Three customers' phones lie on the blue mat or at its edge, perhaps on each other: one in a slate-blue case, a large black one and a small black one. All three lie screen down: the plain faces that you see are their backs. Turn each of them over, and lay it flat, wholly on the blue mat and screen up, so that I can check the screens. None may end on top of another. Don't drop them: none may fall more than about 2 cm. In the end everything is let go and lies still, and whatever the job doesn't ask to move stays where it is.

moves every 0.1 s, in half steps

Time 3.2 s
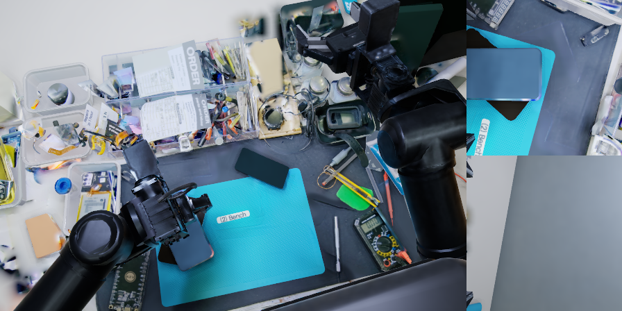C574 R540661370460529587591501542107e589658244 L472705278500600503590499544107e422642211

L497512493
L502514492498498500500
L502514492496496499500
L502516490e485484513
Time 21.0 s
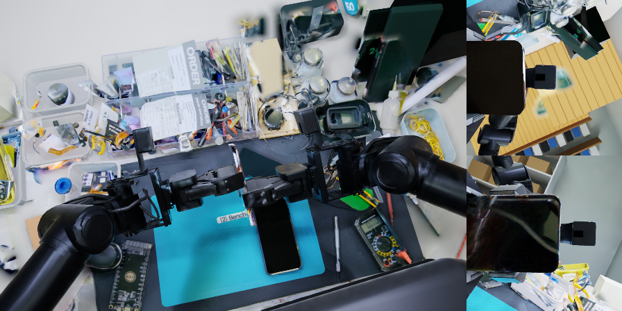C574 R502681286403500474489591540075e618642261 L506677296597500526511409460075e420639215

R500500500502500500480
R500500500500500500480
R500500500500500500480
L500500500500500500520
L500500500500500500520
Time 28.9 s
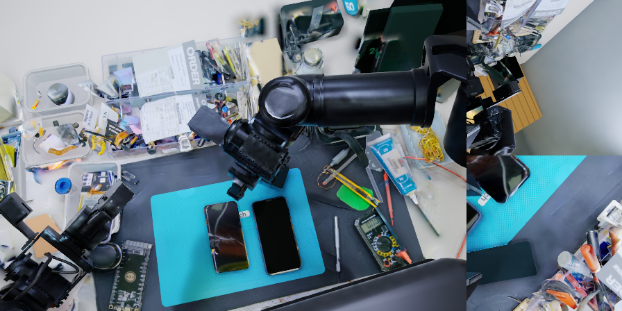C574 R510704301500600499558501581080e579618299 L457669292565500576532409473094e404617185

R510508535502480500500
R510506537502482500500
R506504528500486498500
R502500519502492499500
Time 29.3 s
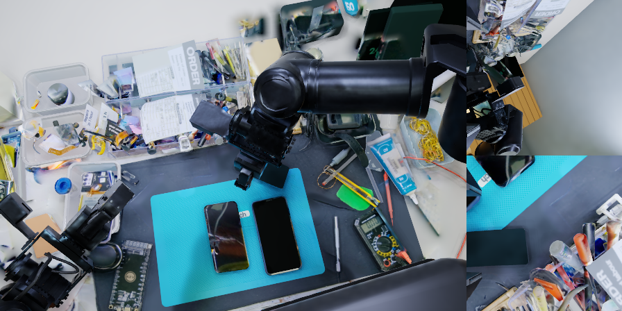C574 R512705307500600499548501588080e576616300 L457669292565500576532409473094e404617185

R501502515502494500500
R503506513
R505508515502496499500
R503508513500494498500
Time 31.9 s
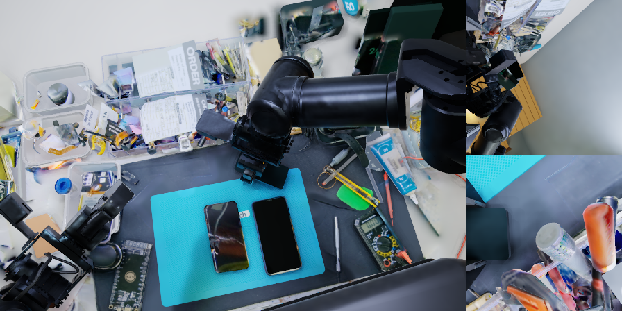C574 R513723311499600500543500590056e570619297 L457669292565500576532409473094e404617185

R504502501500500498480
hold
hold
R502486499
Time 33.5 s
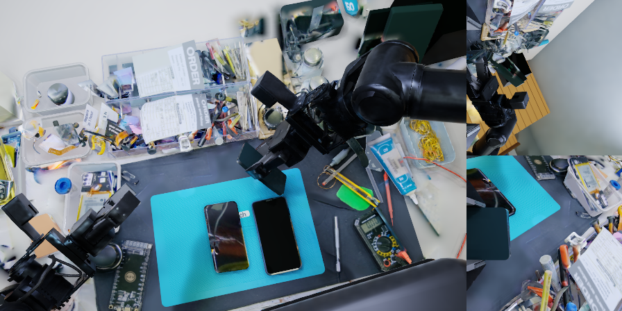C574 R512697305439576477533551579056e611615293 L461671289571499571531410469094e404618185

R498460489486506534490 L556520472505526503500
R499474494491504521490 L539512484506516501500
R499478494492504519490 L541512491506516501494
R492466490489504528490e527514473 L557518486507526504494
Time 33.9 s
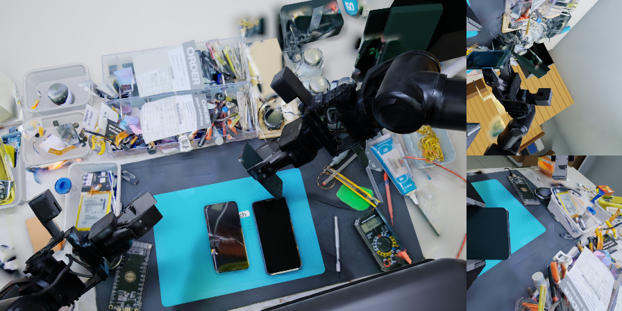C574 R511691303425561474525562574056e617616289 L472674284581499558527412460091e407623187

R497474493493504523490e524514475 L551514491505522503495
R494476488491506522490 L551512502505520503491
R489466485489504528490 L563516502507526504492
R494474488490504524490 L554512504508522502494
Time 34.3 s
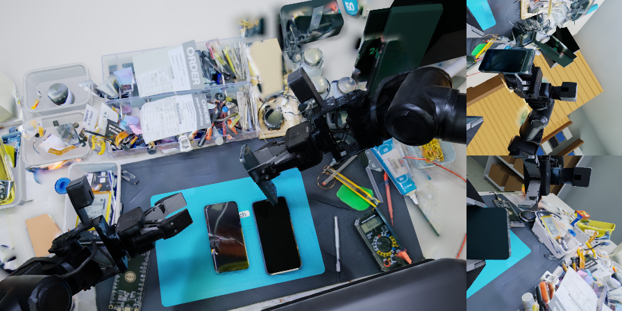C574 R510685300415544472515571569056e621618284 L483678283590499543522415452082e410630193

R492476490491504522490 L549512511506520501500
R488474489490504524490 L551516510505522503500
R490478491491504522490 L549510511505520503500
R488480489490504524490 L538506513504512501500
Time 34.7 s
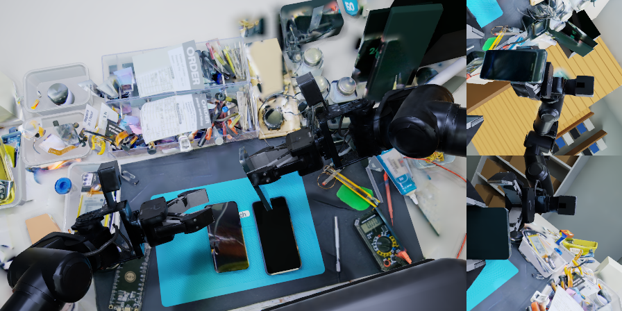C574 R508680298408527472503577563056e623621281 L493680284595500530516417447081e414635200

R484480490490504524490 L530506511504508501500
R482484490489504520490 L527508506502506500500
R485486494492504515490 L517504506
R486490497495502513490 L507502504
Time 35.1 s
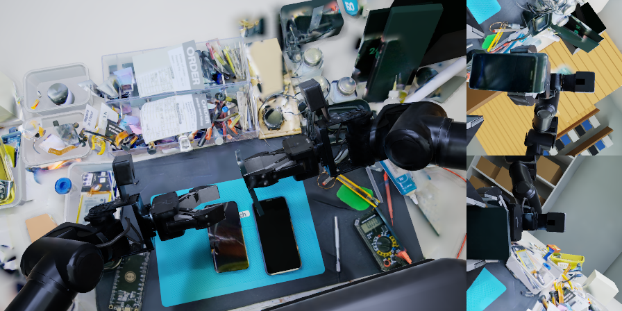C574 R505678296405514472495581558056e622625279 L497681285596499527515418445081e417638203

R484490496497502514490
R482492498495502513490
R484492496494502515490
R484492498494504515490
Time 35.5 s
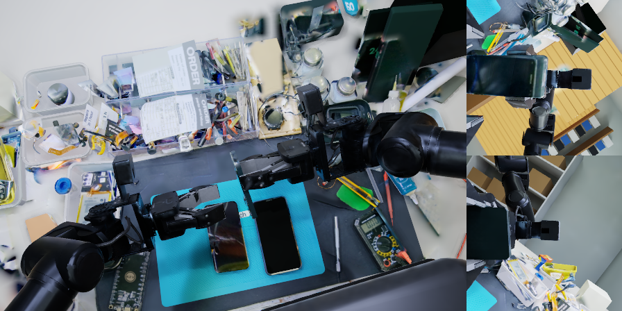C574 R502677294404503473488582556056e620628278 L497681285596500527515418445081e417638204

R486494499496502509490
R492494500
R497492505
R497492505
R497494505
R497494505
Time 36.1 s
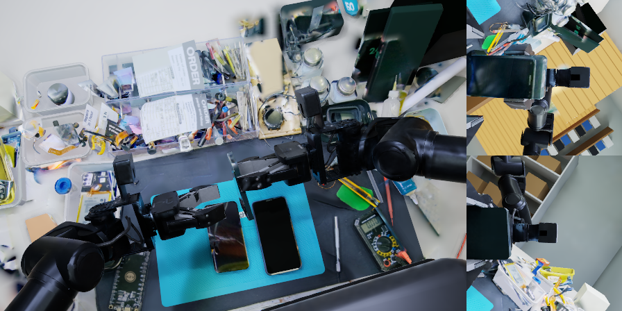C574 R501677294404501474486583555056e619629277 L497682286596500527515418445081e417638204

R497494503
R500496502
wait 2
L523500505500496498500
L546500513503492495500
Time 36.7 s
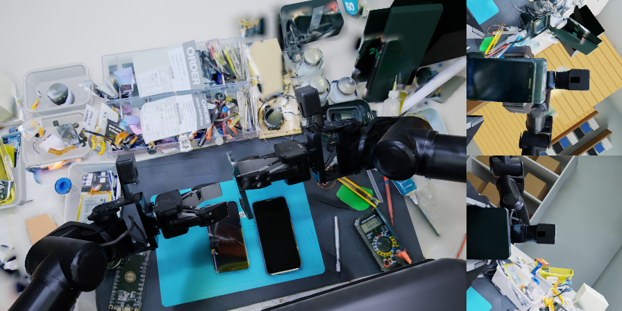C574 R501676294403500474486582555056e619629277 L500682287596499529516418445081e418639204

L551498510501496494500
L542500506
L519498505500500500460
L506496501500500500460
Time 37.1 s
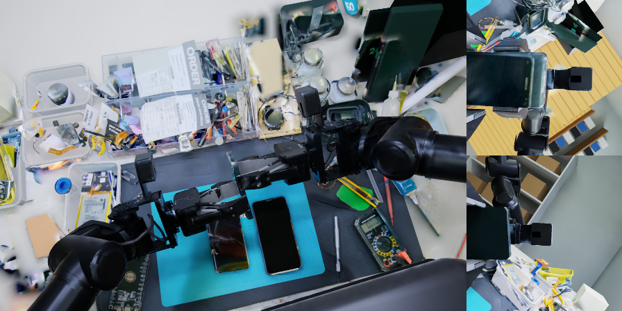C574 R501676294403500474486582555056e619629277 L507682288595498530515418445062e422642205

L500498500500500500466
L500498500500500500480
L500498500500500500480
L500498500500500500480
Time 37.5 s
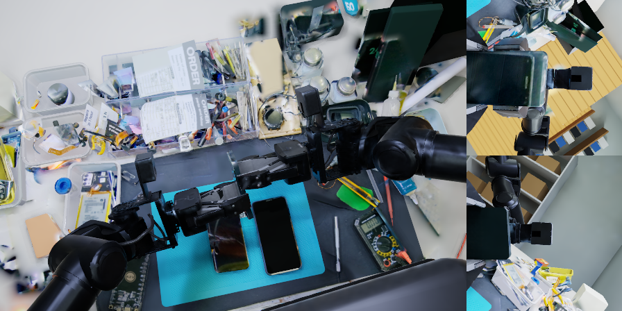C574 R501676295403500474486582555056e619629277 L507682288595498530515418445055e422642205

R498500500500500500520 L498500500
R498500500500500500520 L500500500
R500500500500500500516
R500502500500500500505
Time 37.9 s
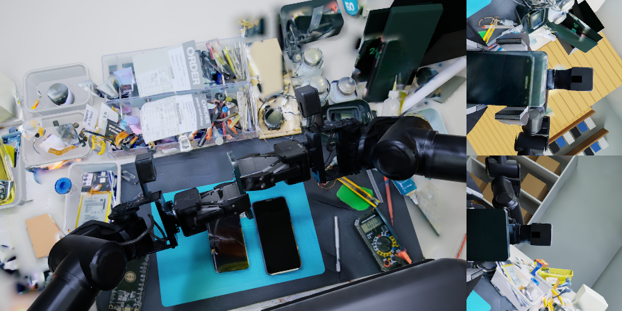C574 R501676294403500474485582555074e619629277 L507682288595498530515418446055e421642205

hold
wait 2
R521502505 L483500494499500504490
R540500511 L468504488496498507490
R561502520500510498500 L464508486490494516490
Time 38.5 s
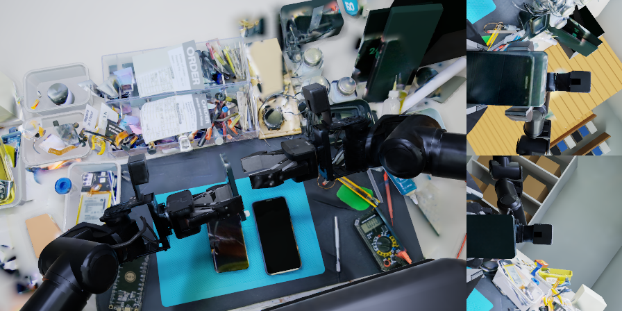C574 R506675296403499475485582555074e621627276 L503683287595503531520417448055e419640203

R568500524500520498500 L471508483484494523490
R558504516499518498500 L479502485490496518490
R558502516498520500500 L478502487492496519490
R563496521500526500500 L479510483487494522490
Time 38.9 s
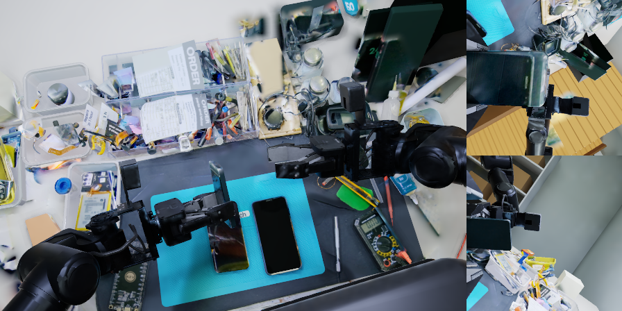C574 R518674301401499490493582557074e630623271 L498685284592521534535417457055e413634200

R565502519499526498500 L479506485487496520490
R563496521498526500500 L482506481487496520490
R566492526498528500500 L479508483487494522490
R562496523499524498500 L481508483489496520490
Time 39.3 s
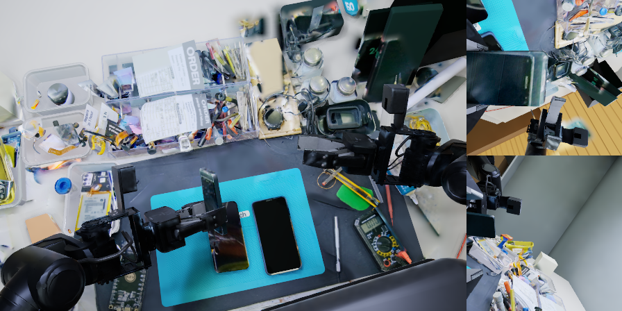C574 R531673307400499510505582557074e638617265 L493687281585538535550420467055e409628198

R560492524499524498500 L482510481489496522490
R559486530499528498500 L480512481486494524490e491486488
R550490524499522498500e522478474 L483510484488496518490e494492490
R541490518498518500500e517482479 L482512481487494522490
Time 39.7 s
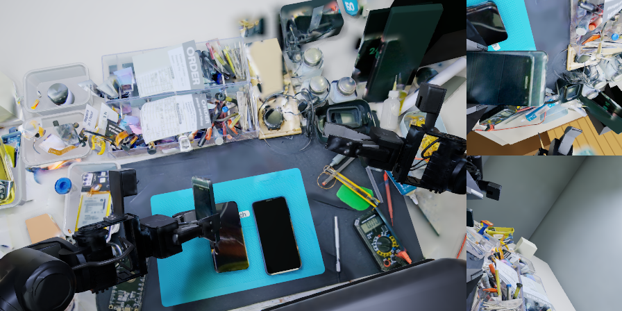C574 R541670314404499527515582555074e643612261 L489690277576555534564426477055e407625196

R540490522498520500500 L476518478483492529490
R524496510499510498500 L477518474481492530490
R508500500 L479520477483492531490
L481522477483494529490
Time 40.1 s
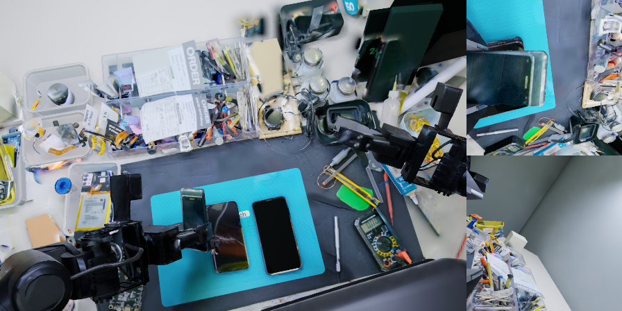C574 R545669316406500533519582554074e645609259 L483695272558576529581441492055e406624196

L481524475481494528490
L484524480483492531490
L488526479483492531490
L490528479481492528490
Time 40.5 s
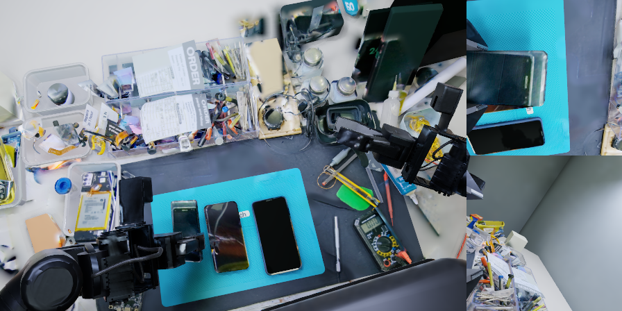C574 R545669316406500533519582554074e645609259 L479701267536591520592462505055e408627199

L490530481481492528490
L489532485481492528490
L493534484481492528490
L494536488481492528490
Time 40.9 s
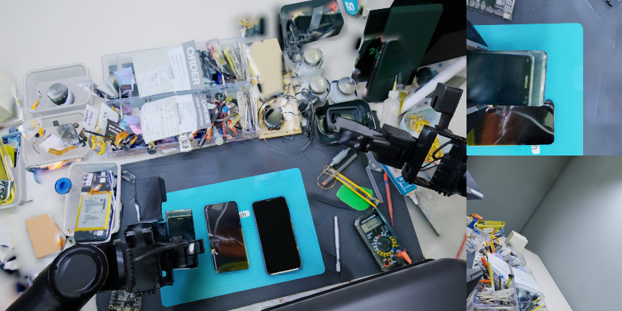C574 R545669316406500533519582554074e645609259 L475708264513599508598486515055e413634203

L497538487481492528490
L499540494488494518490
L503538495494498507490
L497532497497500505490
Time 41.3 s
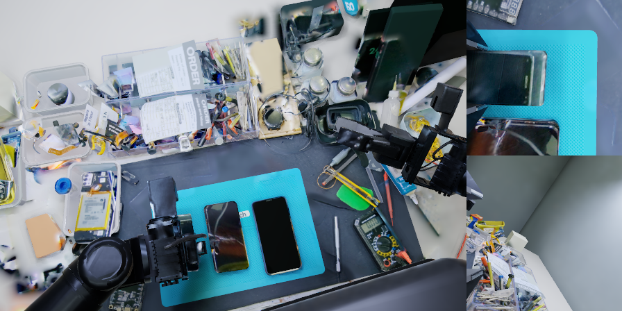C574 R545669316406500533519582554074e645609259 L475716262501600501598498519055e418639207

L501526496
L500518498
L500514498
L500516498e495494511
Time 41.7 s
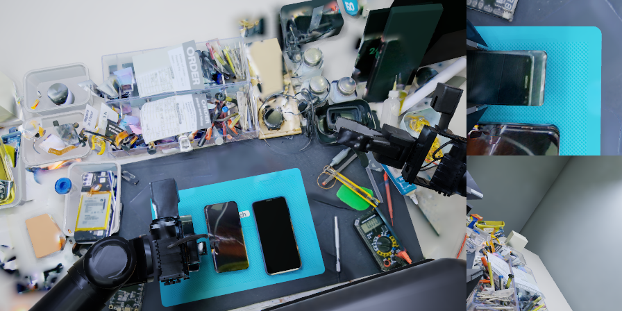C574 R545669316406500533519582554074e645609259 L475719262501600500598499519055e419640207

L500516498e495494513
L494514499
L496516499
L498512500
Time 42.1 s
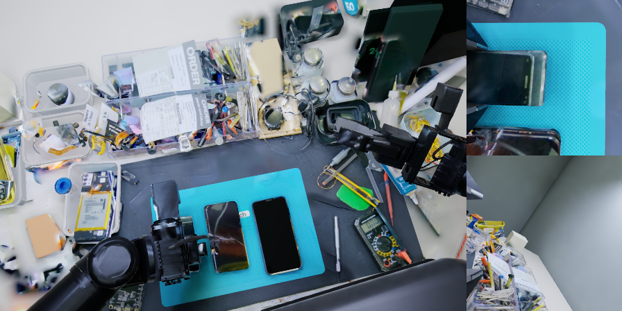C574 R545669316406500533519582554074e645609259 L474722262501600500598499519055e419639208

L502506499
hold
hold
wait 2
L500500500500500502515
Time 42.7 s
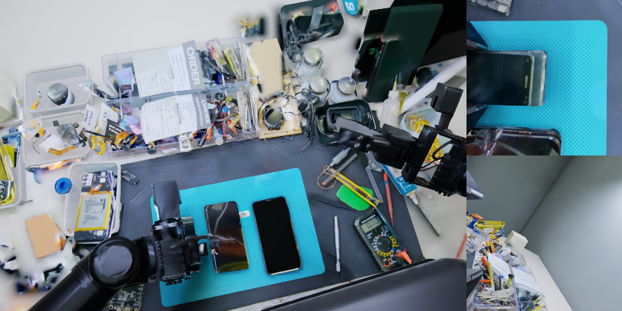C574 R545669316406500533519582554074e645609259 L475723262501600500598499519056e419640209

L500500500500498502515
L500500500500498500512
hold
hold
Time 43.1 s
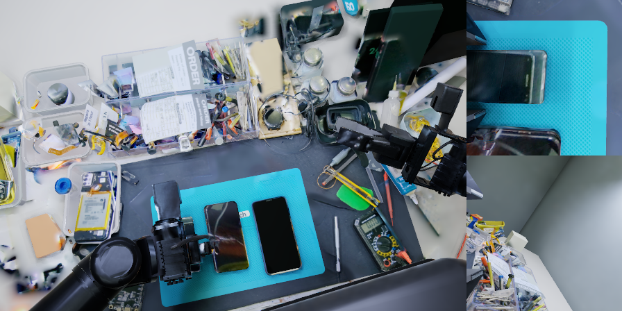C574 R545669316406500533519582554074e645609259 L475723262500600500598500519068e419640209

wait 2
L498482500
L498466501
L492444506
L488430507
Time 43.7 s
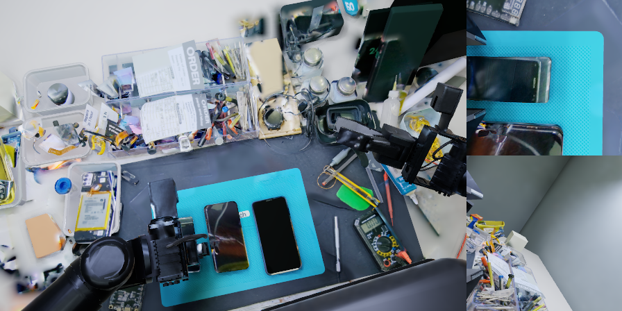C574 R545669316406500533519582554074e645609259 L474714261500600499598500519068e416637208

L476420515
L467418517e458450513
L462434520e459448515
L463450518
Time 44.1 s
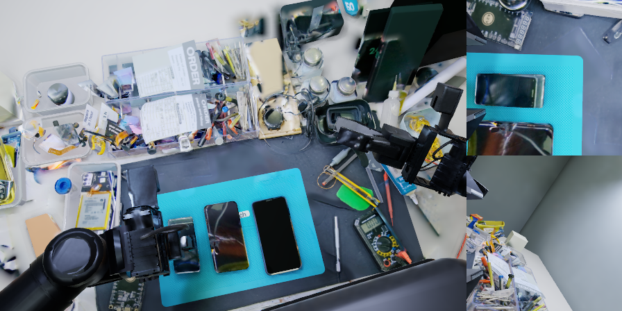C574 R545669316406500533519582554074e645609259 L468700264501600499598499520068e410629209

L479474510
L492490506
hold
hold
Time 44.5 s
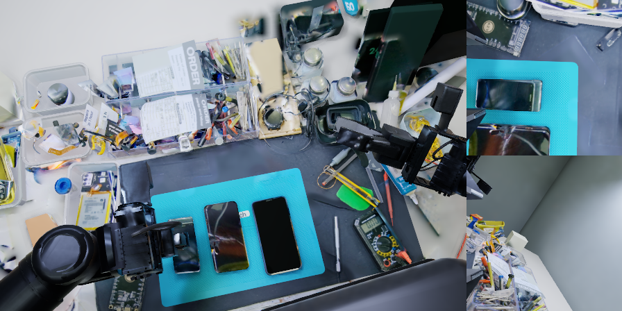C574 R545669316406500533519582554074e645609259 L466698265500600500598500520068e408627209

hold
hold
hold
hold
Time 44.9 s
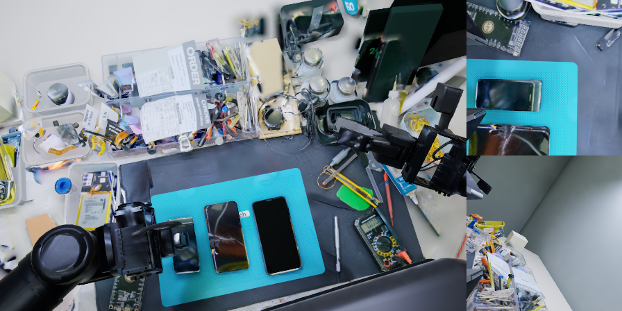C574 R545669316406500533519582554074e645609259 L466698265500600500598500519068e408627209

hold
hold
hold
hold
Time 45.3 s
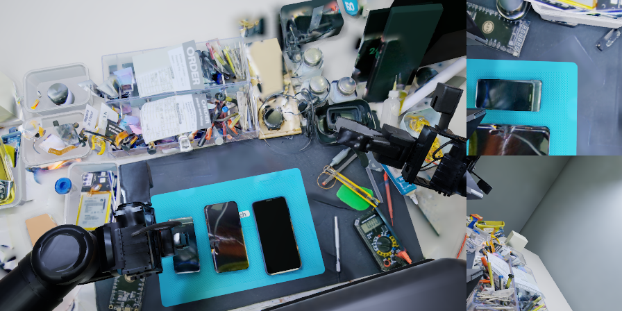C574 R545669316406500533519582554074e645609259 L466698265500600500598500519068e408627209

hold
hold
hold
hold
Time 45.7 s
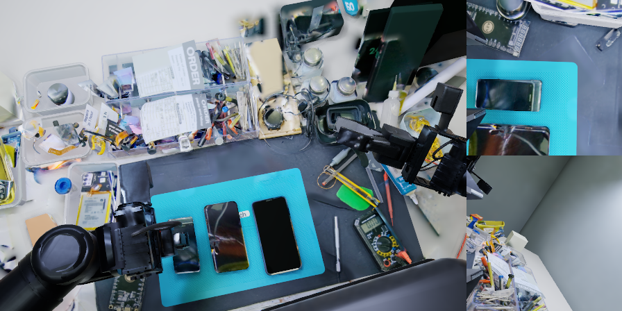C574 R545669316406500533519582554074e645609259 L466698265500600500598500519068e408627209

done
